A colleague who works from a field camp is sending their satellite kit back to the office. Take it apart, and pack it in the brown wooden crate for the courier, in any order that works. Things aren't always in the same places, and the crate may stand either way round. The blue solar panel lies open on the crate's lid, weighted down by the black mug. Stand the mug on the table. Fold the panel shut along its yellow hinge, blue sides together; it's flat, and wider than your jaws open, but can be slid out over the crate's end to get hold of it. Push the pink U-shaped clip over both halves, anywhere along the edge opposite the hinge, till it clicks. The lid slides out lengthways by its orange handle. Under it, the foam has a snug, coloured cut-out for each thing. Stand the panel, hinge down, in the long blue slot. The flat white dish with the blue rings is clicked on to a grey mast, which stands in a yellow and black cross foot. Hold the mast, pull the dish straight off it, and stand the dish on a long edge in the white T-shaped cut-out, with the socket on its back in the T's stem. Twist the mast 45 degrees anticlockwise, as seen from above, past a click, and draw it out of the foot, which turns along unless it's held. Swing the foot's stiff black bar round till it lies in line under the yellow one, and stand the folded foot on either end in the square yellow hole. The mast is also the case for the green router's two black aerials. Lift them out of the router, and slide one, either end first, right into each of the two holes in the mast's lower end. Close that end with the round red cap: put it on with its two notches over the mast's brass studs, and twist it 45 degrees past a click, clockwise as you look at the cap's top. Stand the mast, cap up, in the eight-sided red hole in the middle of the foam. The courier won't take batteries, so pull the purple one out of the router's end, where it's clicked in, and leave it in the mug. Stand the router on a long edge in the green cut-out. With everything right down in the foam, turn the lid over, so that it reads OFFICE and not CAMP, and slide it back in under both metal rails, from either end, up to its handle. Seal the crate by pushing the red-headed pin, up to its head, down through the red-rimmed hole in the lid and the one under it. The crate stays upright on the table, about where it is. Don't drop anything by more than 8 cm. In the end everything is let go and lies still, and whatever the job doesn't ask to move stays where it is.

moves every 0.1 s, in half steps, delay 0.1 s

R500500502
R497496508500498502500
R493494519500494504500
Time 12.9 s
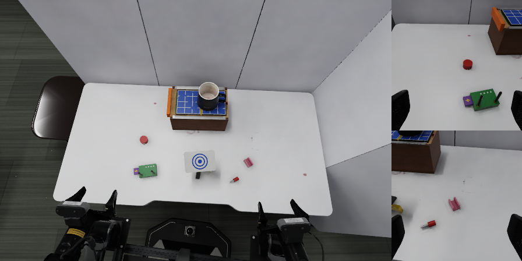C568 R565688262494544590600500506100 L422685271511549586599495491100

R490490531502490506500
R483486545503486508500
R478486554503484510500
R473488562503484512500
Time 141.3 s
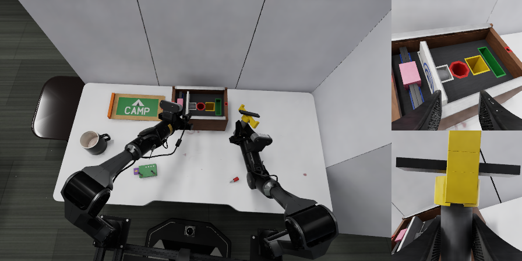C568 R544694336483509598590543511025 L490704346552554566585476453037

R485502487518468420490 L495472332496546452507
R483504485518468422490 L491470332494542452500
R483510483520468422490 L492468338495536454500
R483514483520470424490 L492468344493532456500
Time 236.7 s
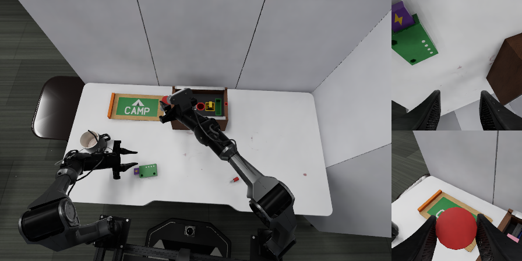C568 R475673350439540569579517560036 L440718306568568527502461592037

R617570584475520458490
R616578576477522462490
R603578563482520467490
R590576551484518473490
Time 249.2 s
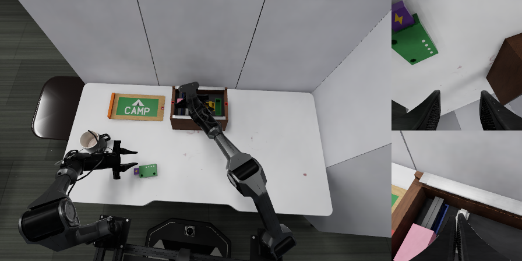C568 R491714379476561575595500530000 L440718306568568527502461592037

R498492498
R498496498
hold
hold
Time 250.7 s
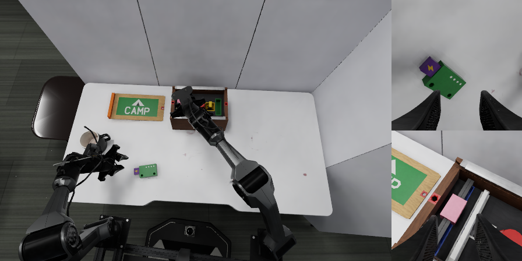C568 R485705361469568566587493548038 L428718302539588527549455575037

R438538362484438477516 L436496477525540568500
R436542362486436479511 L435494483523538568500
R434548367487434481516 L434490501523540568500
R432552369487432483512 L433488519523540566500
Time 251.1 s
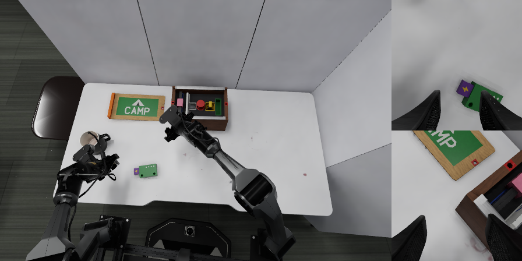C568 R474712339459578547564488576059 L418716298511593534579471554037

R427556375487432485511 L453492520517528545500
R423560377487430487506 L477496514510514523500
R421568384485434491500 L494500506505506508500
R422570390485436493500 L498502504
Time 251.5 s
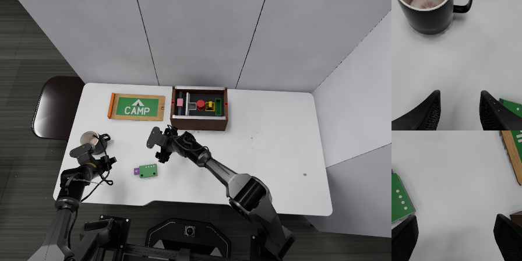C568 R462720318452584524529490595073 L410715300495592540591487540037

R427566403486444497500 L498502504
R433564415486448499500 L500502504
R445562440490464501500
R455562461492478501500
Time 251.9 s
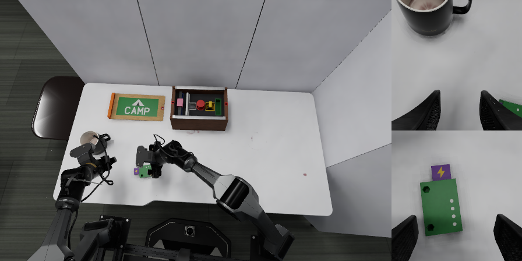C568 R450731302450586502497496600073 L410715300495591541591487540037

R474542480494492500500
R487520489
R496506494
hold
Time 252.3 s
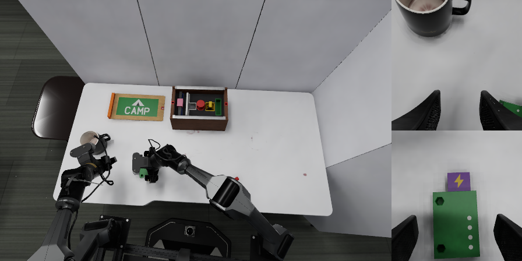C568 R446737299450587497491499600073 L410715300495591541591488539037

hold
hold
hold
hold
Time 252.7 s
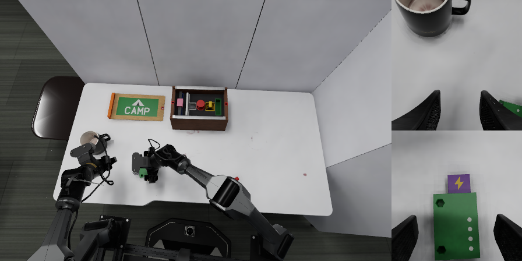C568 R445737299450586496491499600073 L410715300495591541591488539037

hold
hold
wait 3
R496514500500496500500
R488526499
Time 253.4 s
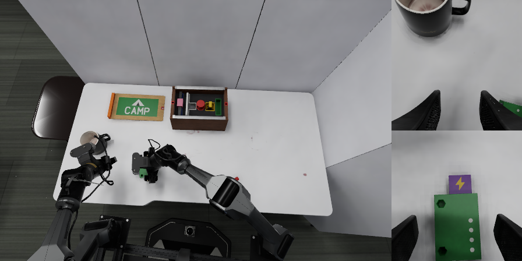C568 R445737298450586496491500600073 L410715300495591541591488539037

R484534497500494500500
R482536497500494500500
R480536497502492500500
R478534498502492502500
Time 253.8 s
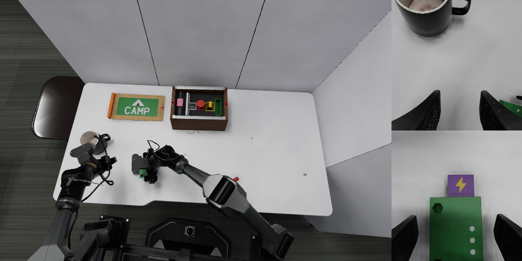C568 R443743298450586494488500599073 L410715300495591541591488539037

R486522497
R492508499
R494498500
R494494502
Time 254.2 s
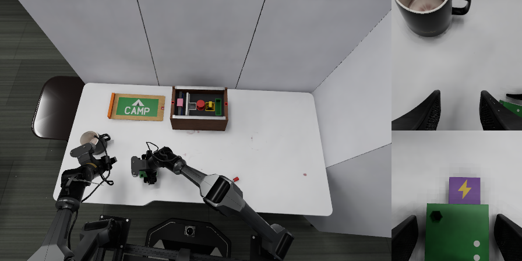C568 R442748298450587492485500599073 L410715300495591541591488539037

R496494500500500500460
R496496500500500500460
R498498498500500500460
R500498500500500500460
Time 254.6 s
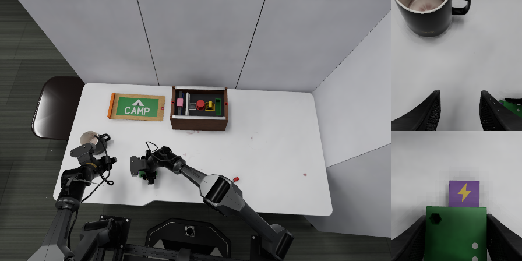C568 R441747298450586493485500599052 L410715300495591541591488539037

R500498500500500500460
R500498500500502500460
hold
hold
hold
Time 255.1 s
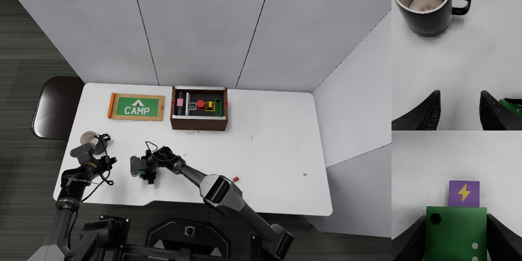C568 R441747298450586492485500599052 L410715300495591541591488539037

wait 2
R502474502
R502450504
R508438525504514502490 L543502485494506478500
R514432549508526503490 L588504471489512457500
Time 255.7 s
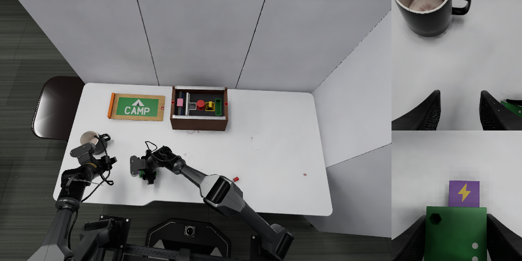C568 R442744298451587493486501599052 L411715300496591541591487538037

R520436581513542507490 L622492467490520441495
R530448606517554509490 L636478468493524434495
R540452633521568516490 L631462482501526438500
R547452647526574524490 L624452491508526441500
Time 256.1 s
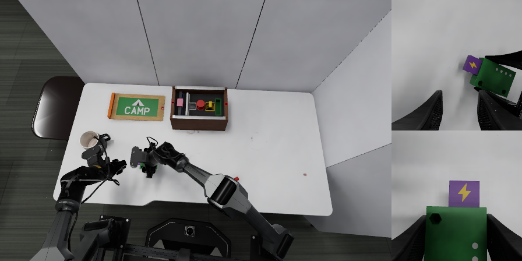C568 R445737310450586512513494599052 L432713296531588535586458529033

R545432645531572536490 L610450500514522447500
R540414637533568544490 L603450504516520451500
R530394612536554555490 L581476510512514467500
R523380591537542565490 L563500513506510479500
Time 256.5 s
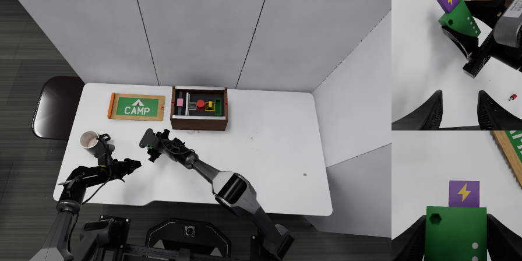C568 R452730329447574541548486587052 L446707297554576537576437517033

R512388549533520568490 L537510509501504490500
R501414520522504551490 L517508509
R495420490516490553490 L506500506
R494444444504472552490 L504500502
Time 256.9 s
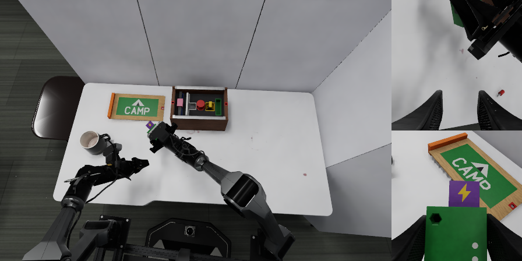C568 R455717336435549558563492577052 L452708298559572537573433514033

R497458406494458555490 L504500502
R508486371480448550490 L504498502
R517506348469442540490
R532516343462444531490
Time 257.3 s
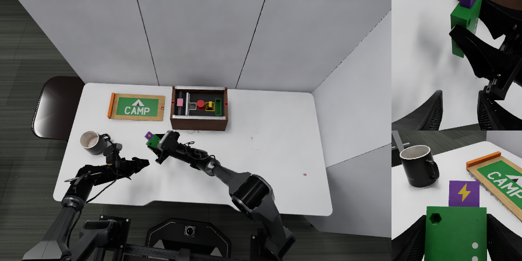C568 R456716320414534539545512588052 L452708298559572537573433514033

R543520344458448523490
R531504399471466516490
R515488453487482513490
R501478492499494510490
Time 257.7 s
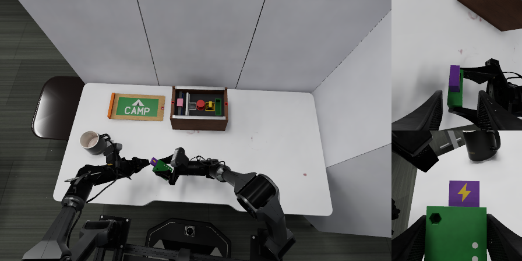C568 R462721297405530508519537591052 L452708298560571537572432514033

R500478504503500508490
R500480504502500506490
R500482504502500506490
R500486504502500506490
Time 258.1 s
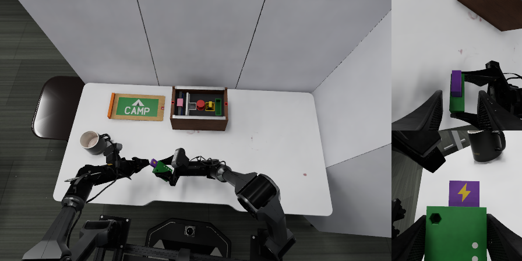C568 R462720297404529508519537591052 L452708298560571537572432514033

R500490504
R500494502
hold
hold
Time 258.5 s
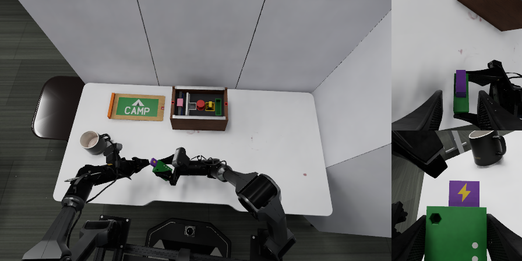C568 R462718297404527508518537591052 L452708298560571537572432514033

hold
hold
L511508507
L519516517502502500500
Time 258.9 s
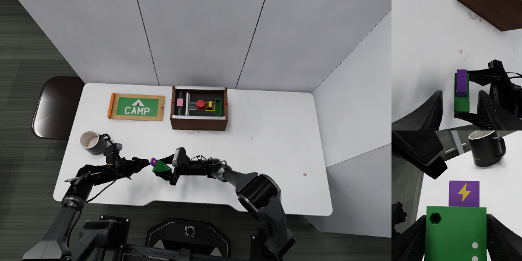C568 R462718297404526508518536591052 L452708298560571536572432514033

L524522520
L524526522
L523530518
L523534514498498502500
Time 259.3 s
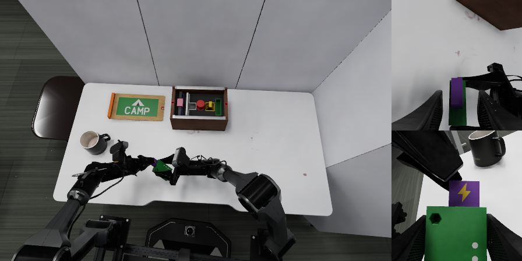C568 R462718297404526508518536591052 L457712301561571536572432512033

L513526507
L504516500
L500508496
L500506494
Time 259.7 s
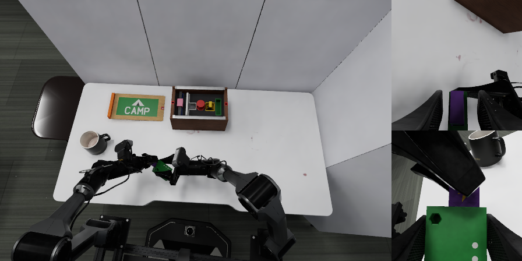C568 R462718297404526508518536591052 L459715303560571537573433513033

L498506494
L498506494
L498504496500500500466
L498502498500500500466
L500500500500500500482
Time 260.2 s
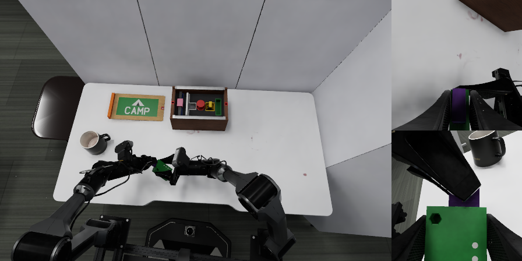C568 R462718297404526508518536591052 L459715302560572536573433513011

L498500500500500500489
L498500500500500500489
L500500500500500500489
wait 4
R500500500500500500514
R500500500500500500514
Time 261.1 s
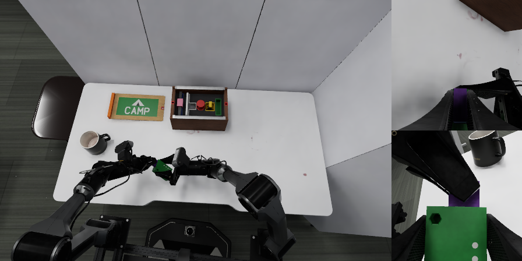C568 R462718297404526508518536591052 L459715302560572536573433513012

R500500500500500500511
R500504502
R500506502
R500506502
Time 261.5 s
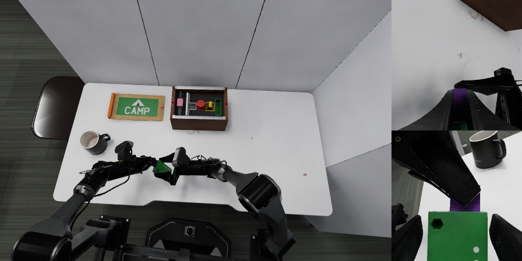C568 R462717297404525508517536592064 L459715302560572536573433514012

R518500501
R536496499
R556492500504502496500
R566486497508504495500
R568486501517508491500
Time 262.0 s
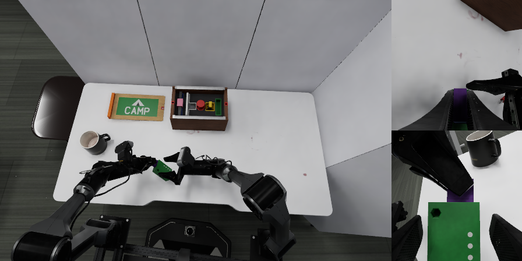C568 R468716298404527510519536591064 L459715302560572536573433514012

R569486507523512486500
R566490521534520477490 L505490534479492494490
R563496537542528469489 L509480566457484487490
R558500556549534458487 L511496587441472490490
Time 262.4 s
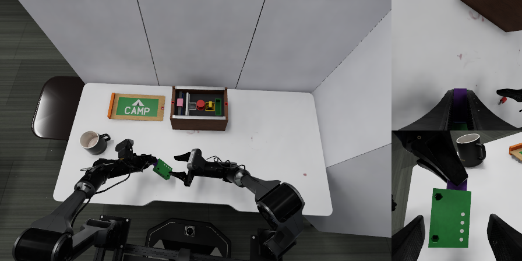C568 R478712299407531521528520594057 L459715305560573533572433518012

R555500566550538450492 L505518590434466499490
R547498563542534447494 L510540583432460507490
R538496555534530445500 L518546579434456509490
R521496543520522450500 L545528559436456503490
